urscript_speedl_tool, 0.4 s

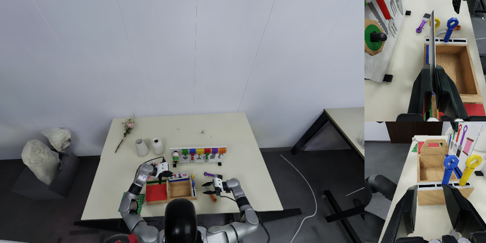R 95 957 305, -97 26 -4, -4 0 100, 31. L -89 921 379, 81 57 9, 11 0 -99, 4. Camera 1076, -2 76 65, 100 3 0

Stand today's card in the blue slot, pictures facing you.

speedl(in_tool([-0.001, 0.000, 0.000, 0.01, -0.01, 0.00]), a=5) # right
rq_move(156) # right
speedl(in_tool([-0.022, -0.001, 0.010, -0.01, 0.04, 0.02]), a=5) # left
rq_move(255) # left
